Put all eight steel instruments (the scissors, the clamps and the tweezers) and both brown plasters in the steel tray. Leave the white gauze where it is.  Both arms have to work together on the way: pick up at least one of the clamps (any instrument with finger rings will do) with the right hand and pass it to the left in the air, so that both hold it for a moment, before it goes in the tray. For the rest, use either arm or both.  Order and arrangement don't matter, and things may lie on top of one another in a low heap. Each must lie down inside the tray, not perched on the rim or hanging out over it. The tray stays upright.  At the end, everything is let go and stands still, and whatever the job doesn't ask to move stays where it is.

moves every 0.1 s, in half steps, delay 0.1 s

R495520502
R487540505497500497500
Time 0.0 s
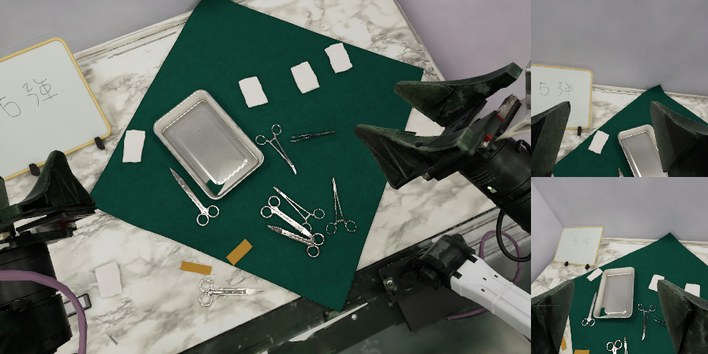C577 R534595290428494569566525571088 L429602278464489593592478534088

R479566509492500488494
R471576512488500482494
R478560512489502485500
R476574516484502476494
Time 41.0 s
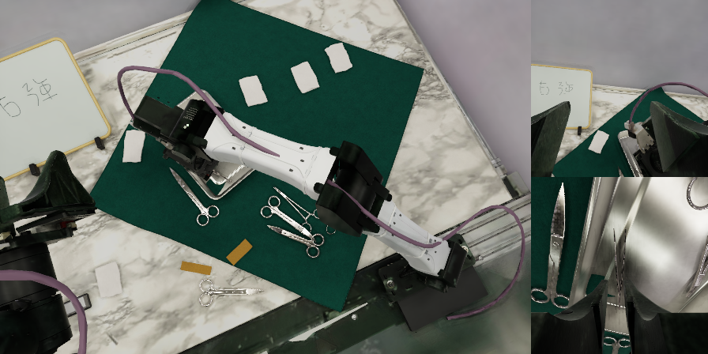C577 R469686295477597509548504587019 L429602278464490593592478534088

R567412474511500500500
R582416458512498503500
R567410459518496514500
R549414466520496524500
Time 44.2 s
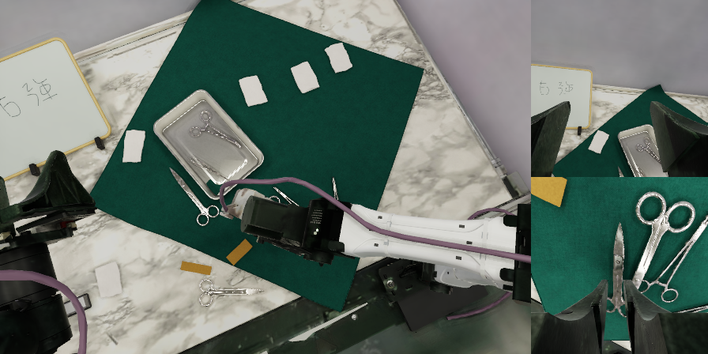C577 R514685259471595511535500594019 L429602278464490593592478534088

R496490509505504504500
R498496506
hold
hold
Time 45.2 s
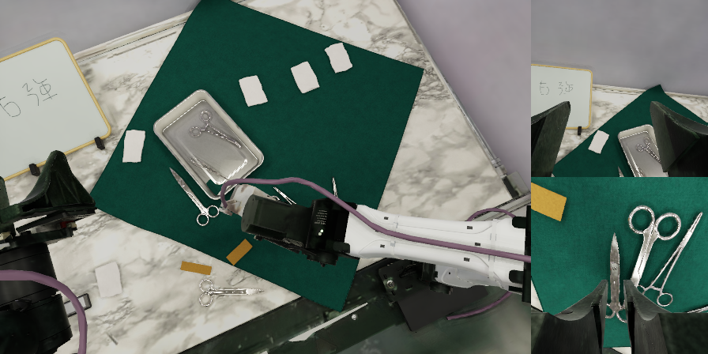C577 R512686261468594514537499593019 L429602278464490593592478534088

R498534499
R497534501
R500534500
R501534498
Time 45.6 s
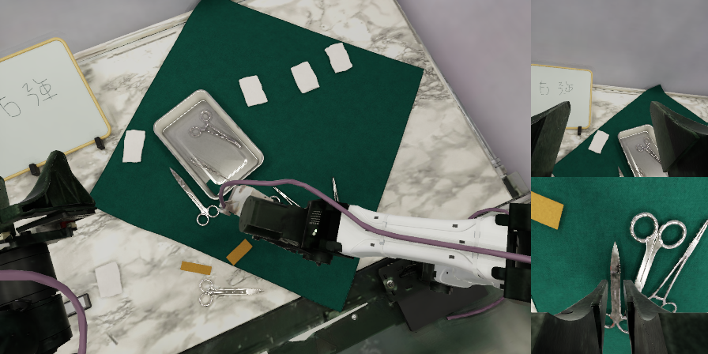C577 R511689261468594514537499593019 L429602278464490593592478534088

R501534498
R501530498
R504528500
R507522499
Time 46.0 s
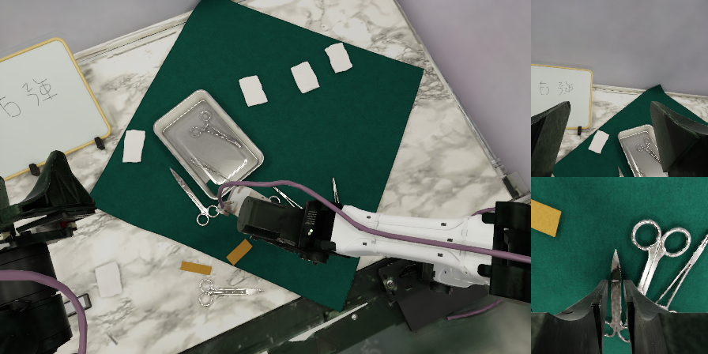C577 R510691261468594514537499593019 L429602278464490593592478534088

R508520497
R509518495
R509518495
R510516498
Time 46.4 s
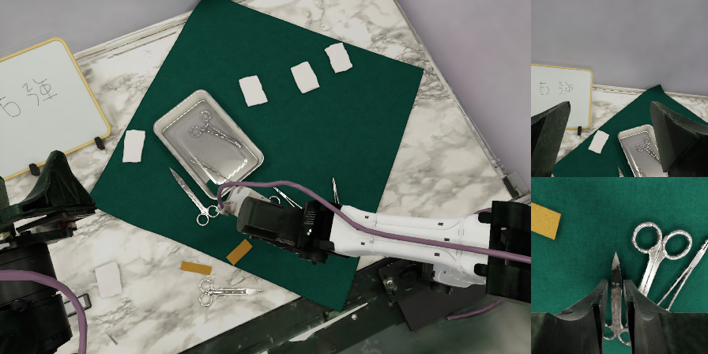C577 R510692261468594514537499593019 L429602278464490593592478534088

R507512499
R503506497
R503506497
R503506497499500497481
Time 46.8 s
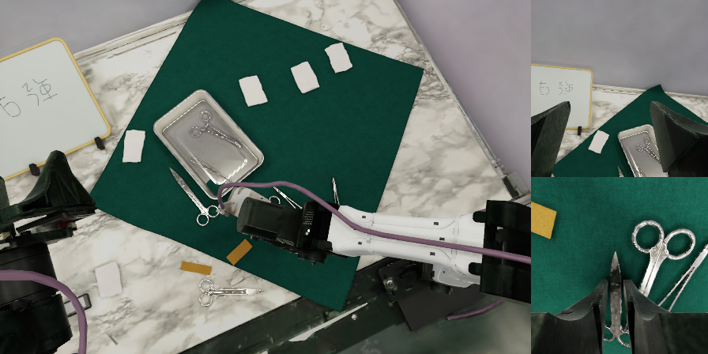C577 R510693261469594514537499593019 L429602278464490593592478534088

R503506499499500497481
R503504497498500499488
R503504497498500499489
R502504496498500499489
R502496494
R502488494
R502468496
R503448499
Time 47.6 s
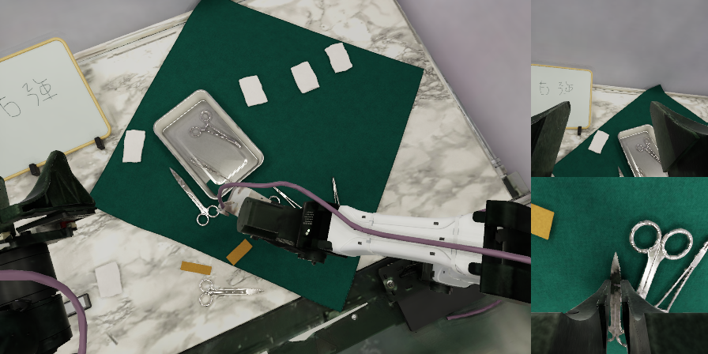C577 R510693261469594515537498593012 L429602278464490593592478534088

R490414513
R471382529499504502490
R449382550501508507490
R448404563500508506490
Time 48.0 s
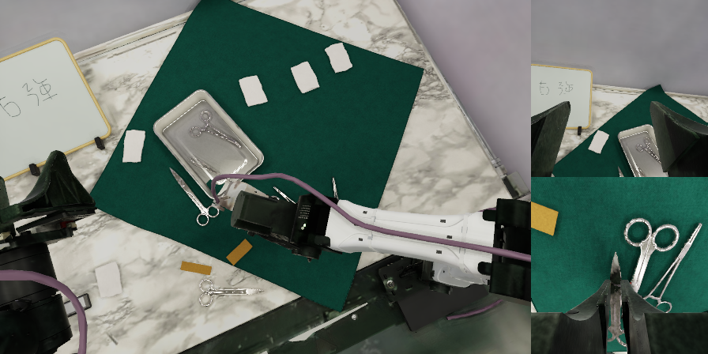C577 R506682265469594515540498592012 L429602278464490593592478534088

R460440566499508497490
R479472545497504492490
R473480543497502492490
R465476548497502497490
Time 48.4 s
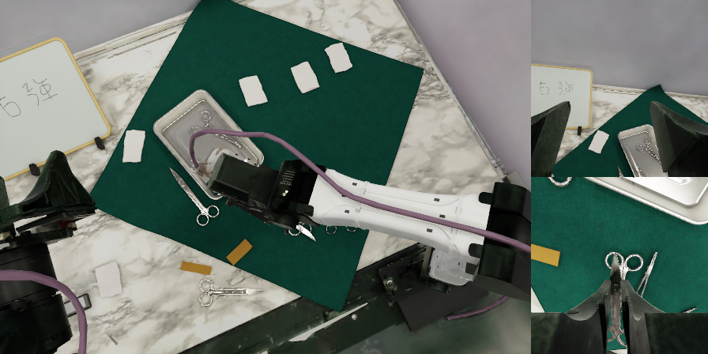C577 R500678275472594517546497589012 L429602278464490593592478534088

R447470565497504501490
R455470555
R460472555499504502490
R459472552499504502490
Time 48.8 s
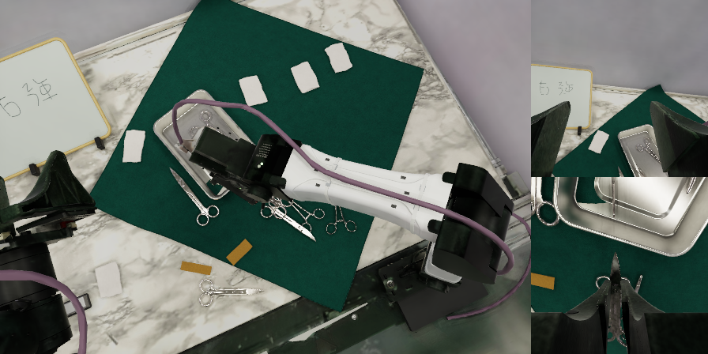C577 R493677284473595518550498586012 L429602278464490593592478534088

R445470564499506502490
R455472551
R462474554500506500490
R465474553498506499490
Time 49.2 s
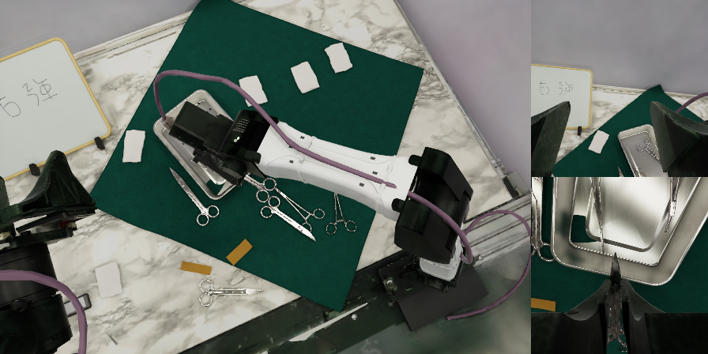C577 R485677293473594519554498584012 L429602278464490593592478534088

R452470564500506500490
R463474552
R470486550499506502490
R472496547499504502490
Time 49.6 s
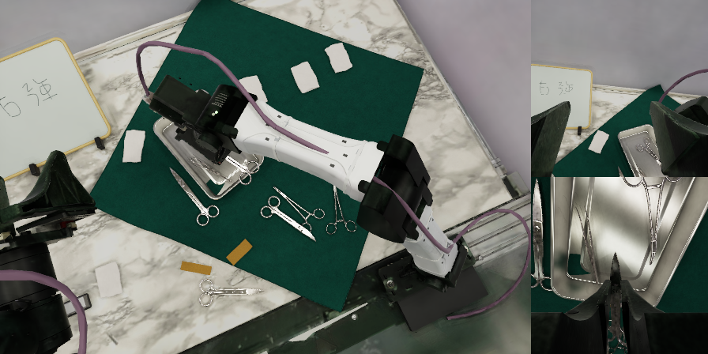C577 R477677303473594521557498582012 L429602278464490593592478534088

R459500557502504505490
R467496547502504505490
R487510525
R500516506496500498490
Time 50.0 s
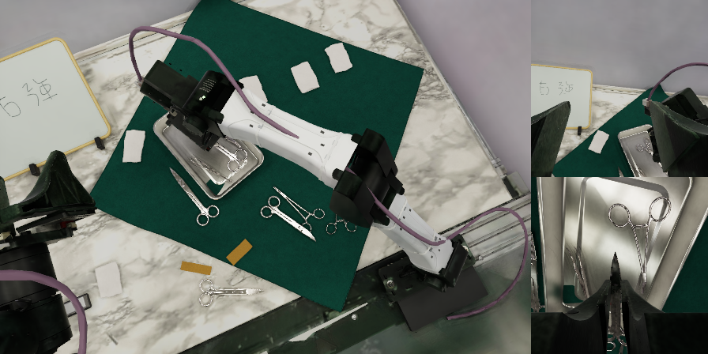C577 R471682310473594523560498580012 L429602278464490593592478534088

R499518502
R495522502498498499490
R495516502
R495514502
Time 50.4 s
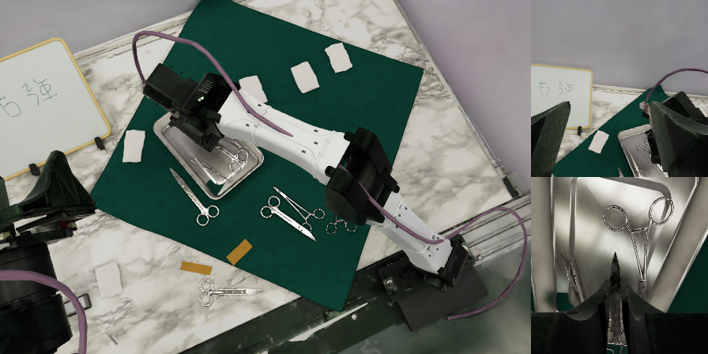C577 R472686310475595521560498580012 L429602278464490593592478534088

R495508502
R495506502
R494504504
R492500503
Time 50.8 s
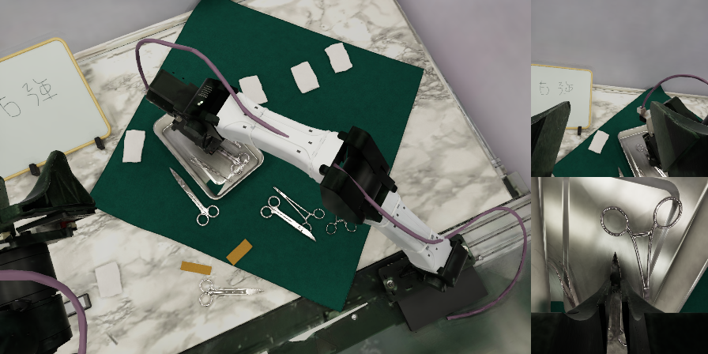C577 R472690310476595520560498580012 L429602278464490593592478534088

R491498505500498504490
R491494505
R491490505
R492490503
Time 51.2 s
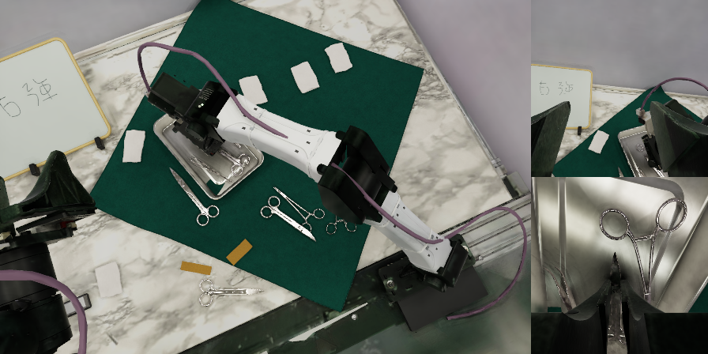C577 R472692310476595521560498580012 L429602278464490593592478534088

R492490503
R492490503
R494490504
R494490504
R494490504
R494490504
R495490502
R497492501
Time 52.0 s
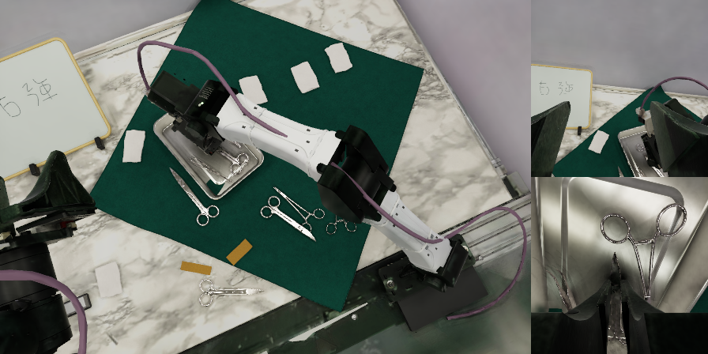C577 R471691311475595520559499581012 L429602278464490593592478534088

R500492500
R503496499
R503496499
R503496499
R503496499
R503496499
R503496499
R503496499
R503496499
R503496499
R503496499
R503496499
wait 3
R501494498500500500514
R501490498500500500513
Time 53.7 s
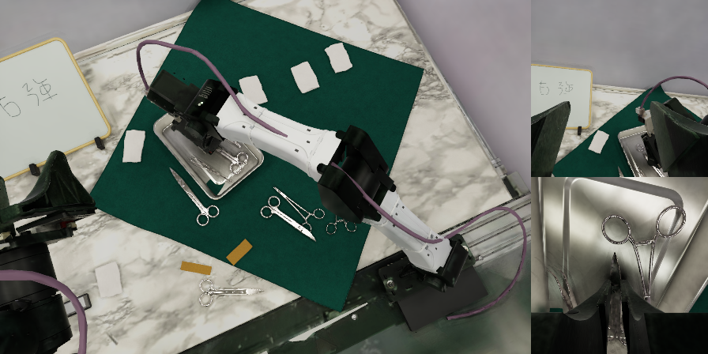C577 R471691311474595520559499581012 L429602278464490593592478534088

R500470500502500501512
R497450501
R499414497504500506500
R498384495506500511500
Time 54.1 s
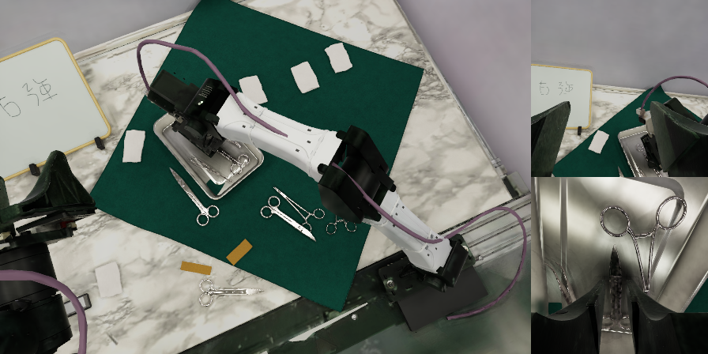C577 R472688310476595519559499581024 L429602278464490593592478534088

R523402471504500506500
R542418452
R556440439500500500500
R535464452
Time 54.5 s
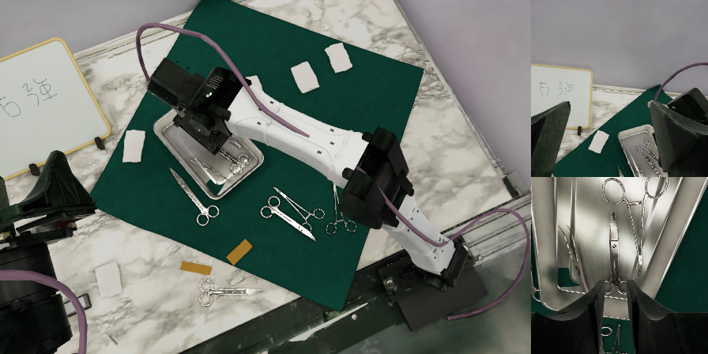C577 R480676305477595519559499581024 L429602278464490593592478534088

R522484453504500506500
R523500449504500506500
R541508437505502504500
R523492455507502509500
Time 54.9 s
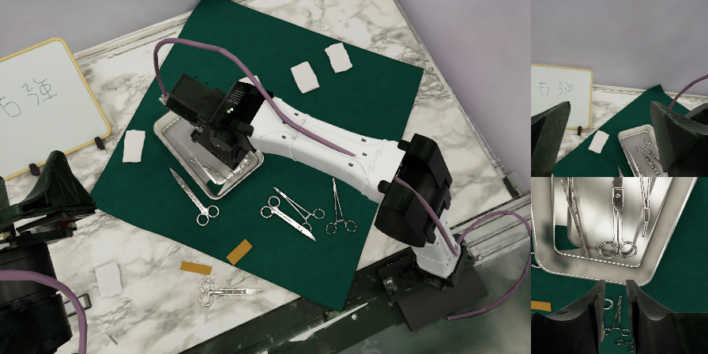C577 R490676295480597516558499582024 L429602278464490593592478534088

R517484459510502513505
R517486459509502515505
R533498447507504509500
R525500456506504507500
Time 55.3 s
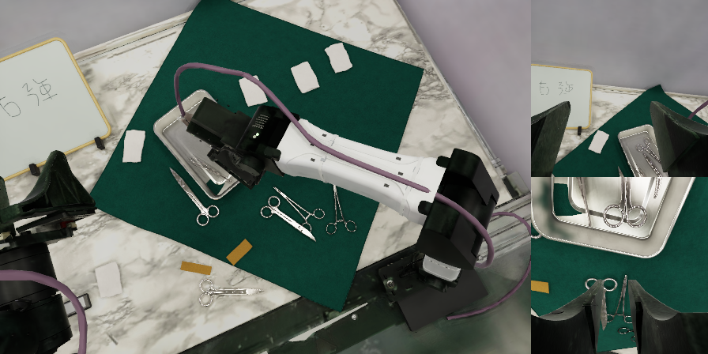C577 R497675287477596517557499582029 L429602278464490593592478534088

R522498457507504509500
R525502456507504509500
R540506445506504507500
R527502457504502506500
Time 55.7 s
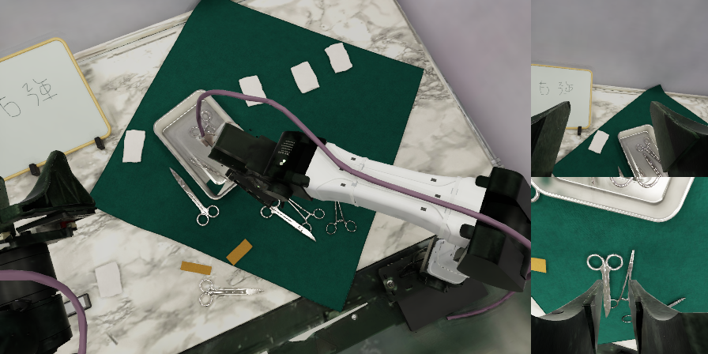C577 R505675278477596517557499582029 L429602278464490593592478534088

R520506463506504507500
R516516468506504507500
R522528464505504504500
R518524466505504504500
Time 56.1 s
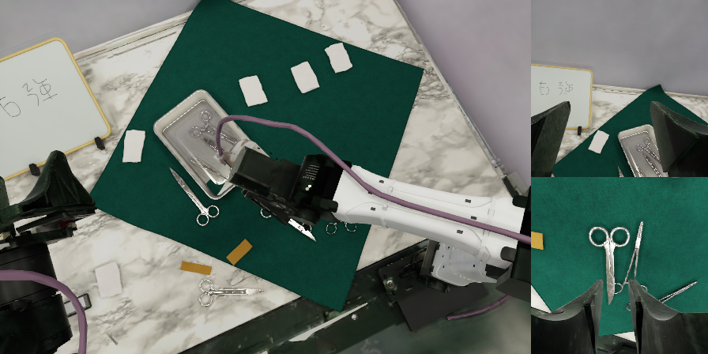C577 R512677271476595517556499583029 L429602278464490593592478534088

R507516479506504507500
R496516490506504507500
R491520496505504504500
R487522499505504504500
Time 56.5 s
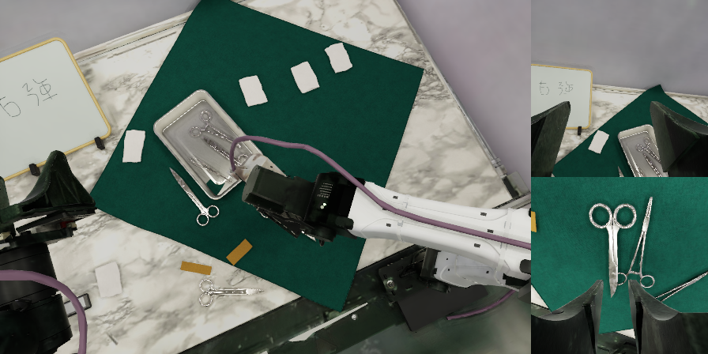C577 R515679268475595518556499583029 L429602278464490593592478534088

R489524500505504504500
R489526500506504502500
R489526500
R487522499505502504500
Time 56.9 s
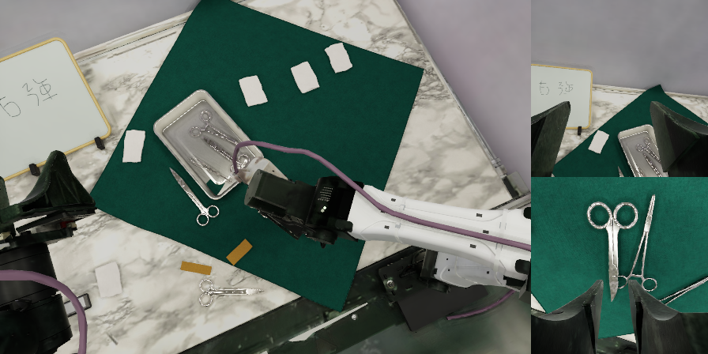C577 R515682267475595518557499582029 L429602278464490593592478534088

R488518502
R488514502
R486508503
R486506503
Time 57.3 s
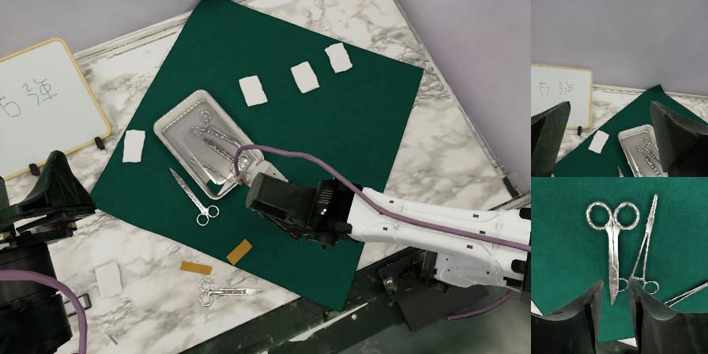C577 R515683267474595519557499582029 L429602278464490593592478534088

R488506502
R488506502
R491508501
R493508501
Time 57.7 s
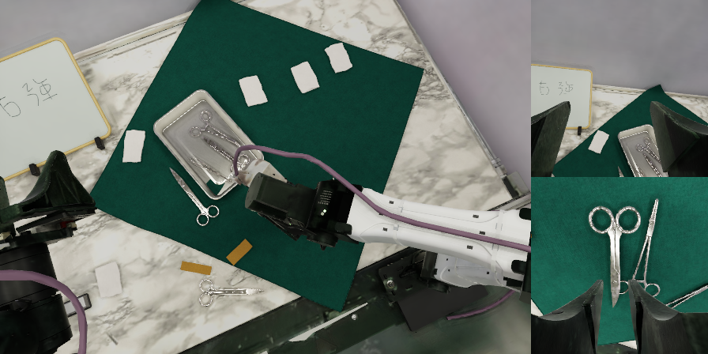C577 R514683267472594520557499582029 L429602278464490593592478534088

R497508501
R502508501
R503508499
R503506499
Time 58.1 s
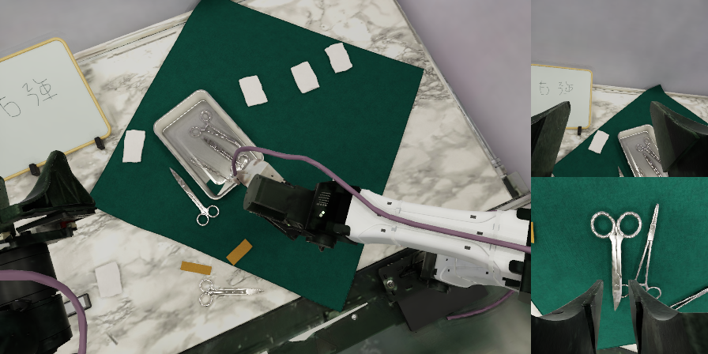C577 R513683268473594521558499582029 L429602278464490593592478534088

R503504499
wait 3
R499514502
R499528502
R498536504
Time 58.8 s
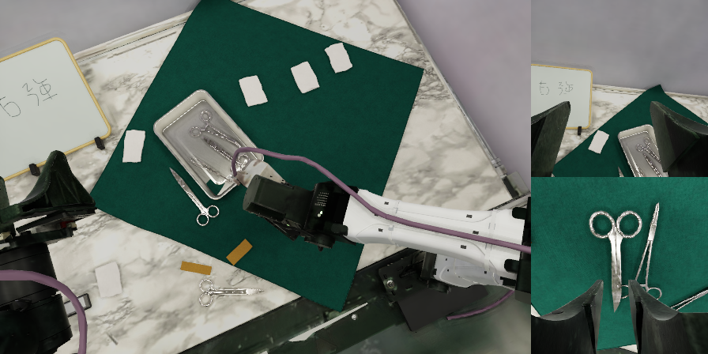C577 R514685268473594520558499582029 L429602278464490593592478534088

R496530505
R491520507
R485512509
R487514510
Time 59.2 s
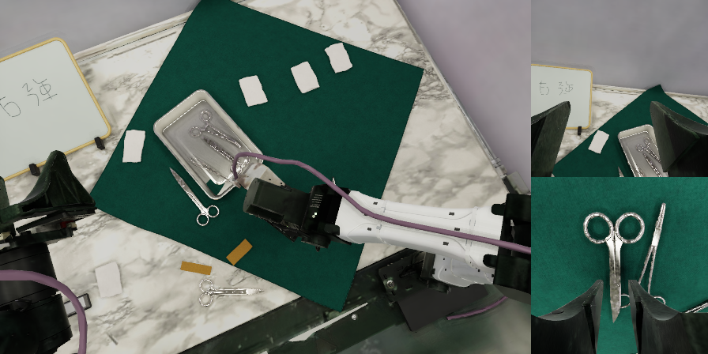C577 R514690268474595520558498582029 L429602278464490593592478534088

R490514509
R492516508
R494516508
R494514508
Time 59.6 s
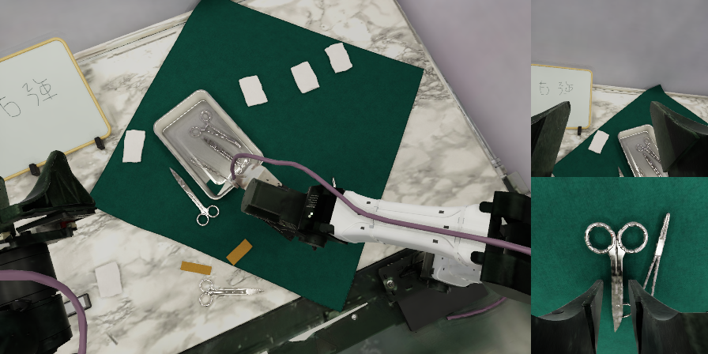C577 R513692268474594520558498582029 L429602278464490593592478534088

R497508507
R497506507
R498506506
R500506506
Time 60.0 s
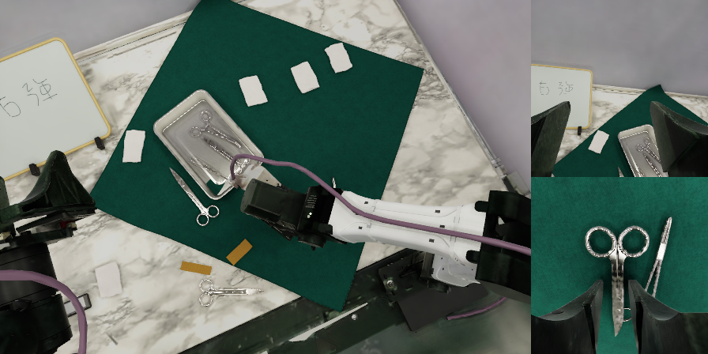C577 R512693268473594520558499582029 L429602278464490593592478534088

R500506504
R500506504
R499506502
R499506502
R501506503
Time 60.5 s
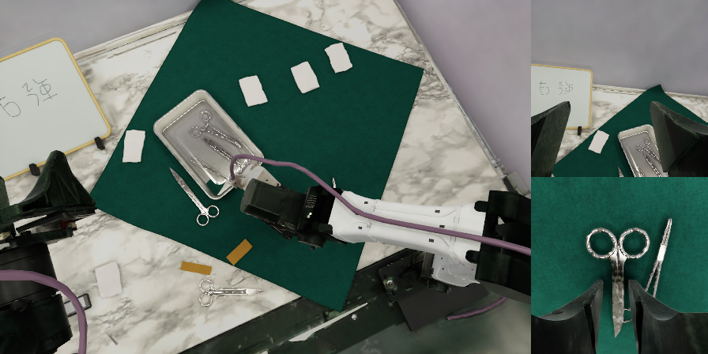C577 R512693268473594521557498582029 L429602278464490593592478534088

R501506503498500499471
R501506503498500499471
R503506499498500499481
R503506497497500497489
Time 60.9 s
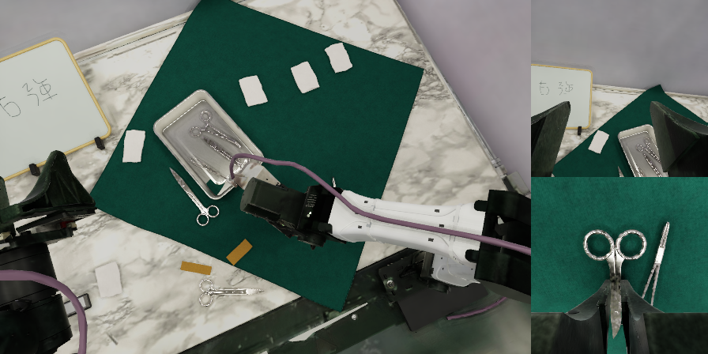C577 R511693269472594521557498582012 L429602278464490593592478534088

R503506497497500497489
R503506497497500497489
R503496497
R503488497
R503470497
R503452497
R496420505
R486390514
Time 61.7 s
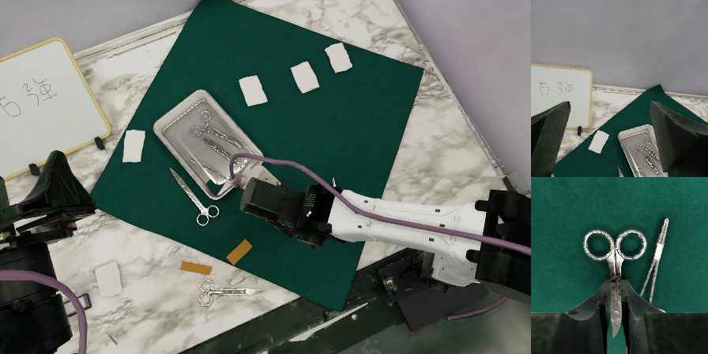C577 R513691268476595520557497582012 L429602278464490593592478534088

R461378542501500507490
R447380565501500507490
R447410575501500507490
R450446572
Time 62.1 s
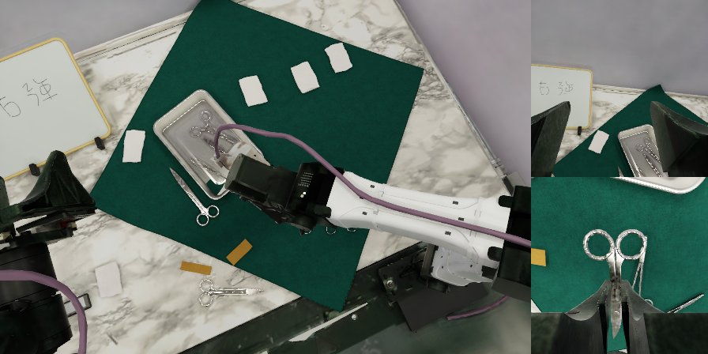C577 R503675279470592524559499580012 L429602278464490593592478534088

R459474561499496497490
R458480558497494497490
R448470563499494502490
R441464569501496507490
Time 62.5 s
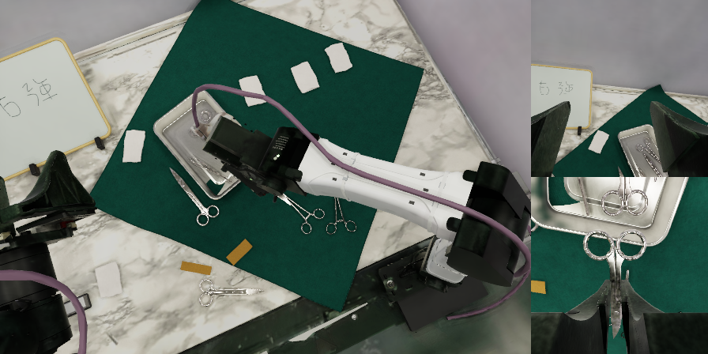C577 R496676289473593523559497580012 L429602278464490593592478534088

R441462569501496507490
R444466566501496507490
R444466566501496507490
R446468566500496504490
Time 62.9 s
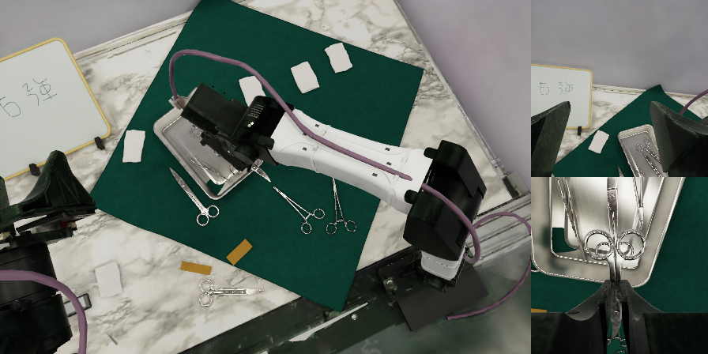C577 R486675301470592525560497580012 L429602278464490593592478534088

R446468566500498504490
R447468565500498504490
R453482561501496507490
R456494558501496507490
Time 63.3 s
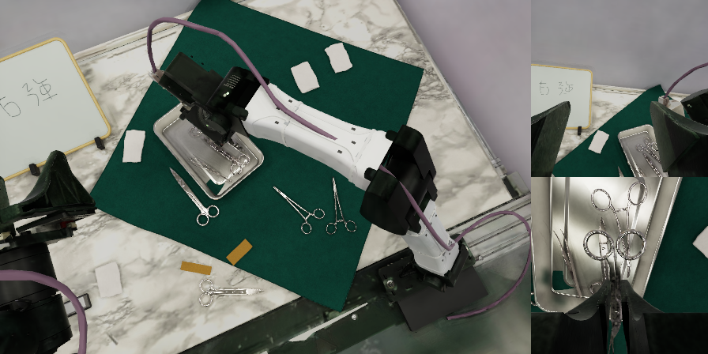C577 R475675314468591528560497580012 L429602278464490593592478534088

R461502553503496508490
R473494534501496507490
R485502515
R492502503498496504490
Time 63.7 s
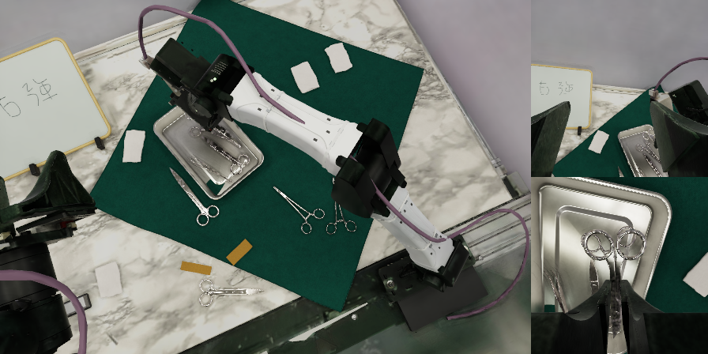C577 R471681321467590528560497580012 L429602278464490593592478534088

R490504502
R490512504
R490510502
R493508501498498504490
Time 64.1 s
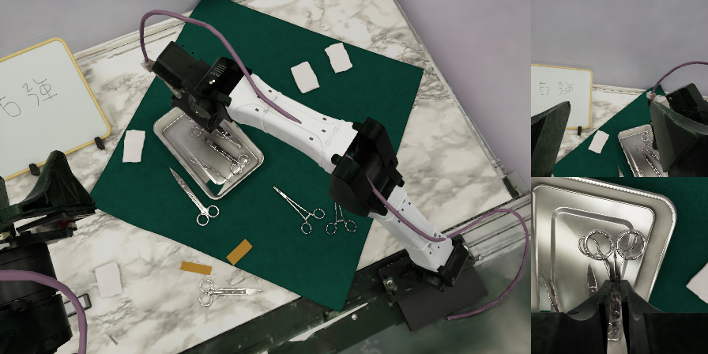C577 R471684321467590527560497580012 L429602278464490593592478534088

R492500503
R492498503
R492498503498498504490
R493500501
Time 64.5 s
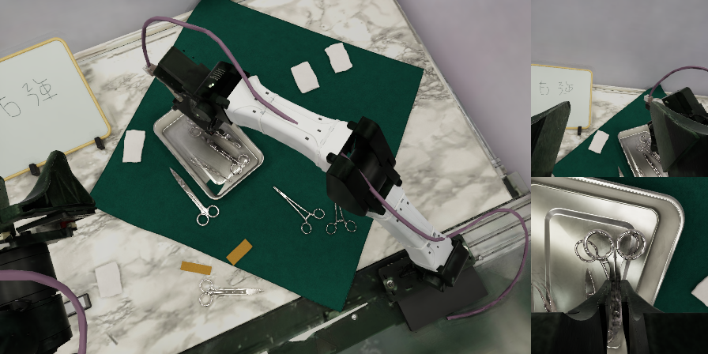C577 R471687321468591527560497580012 L429602278464490593592478534088

R493500501
R492490503
R490480504501498507490
R492478503501498507490
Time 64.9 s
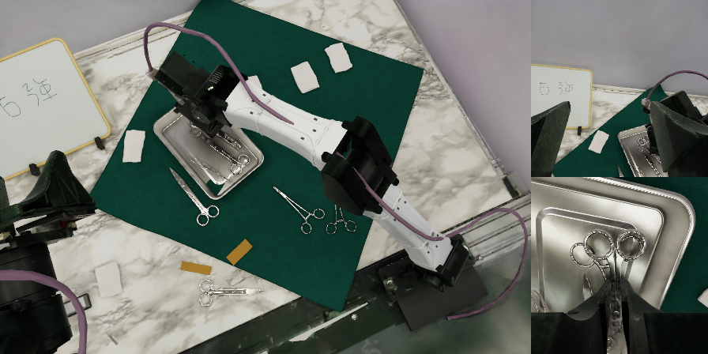C577 R471691321469591526559497580012 L429602278464490593592478534088

R492476503500498506490
R493476501
R493476501
R494476504
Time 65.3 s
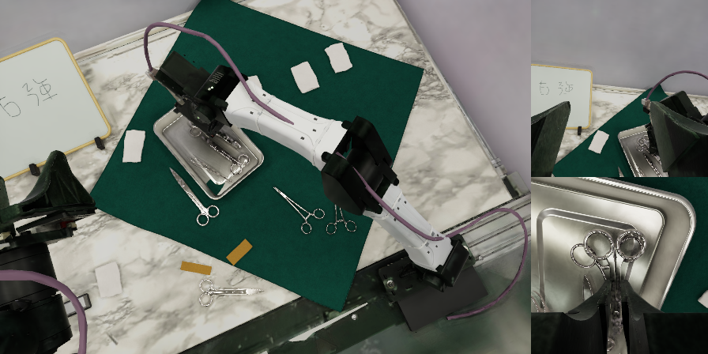C577 R471691321468591525559498581012 L429602278464490593592478534088

R494476504
R495478502
R496482500
R499488497
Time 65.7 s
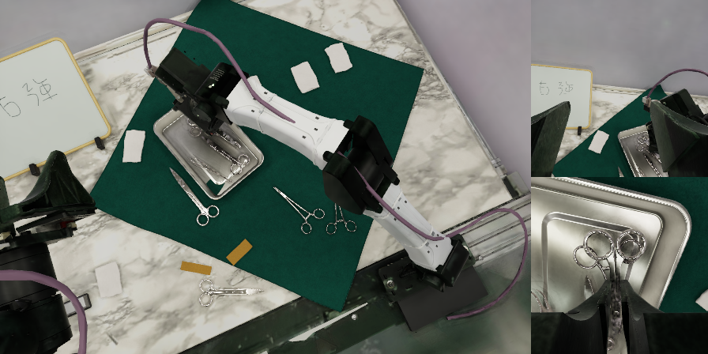C577 R470689321467591525559499581012 L429602278464490593592478534088

R501488498
R501490498
R501492498
R500492500
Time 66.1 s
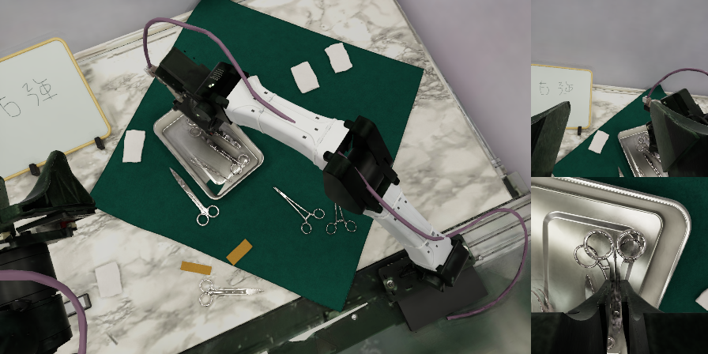C577 R470689321467591525559499581012 L429602278464490593592478534088

R500492500
R498492499
R498492499
R498492499
R499492502
R499492502
R499492502
R497492501
R499492502
R499492502
R499492502
R498496499
R500498500
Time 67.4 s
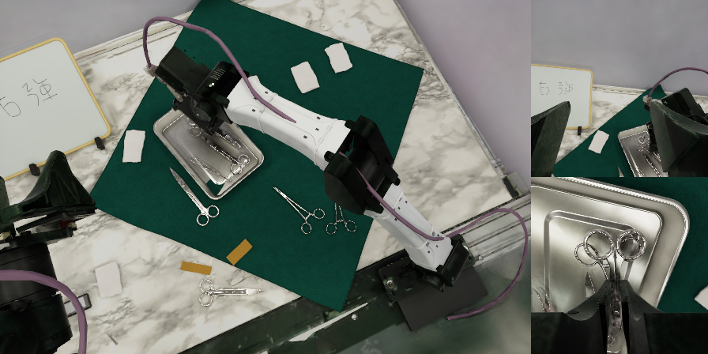C577 R470688321466591525559499581012 L429602278464490593592478534088

hold
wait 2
R500500500501500498514
R500496500501500498513
R500478500500502500512
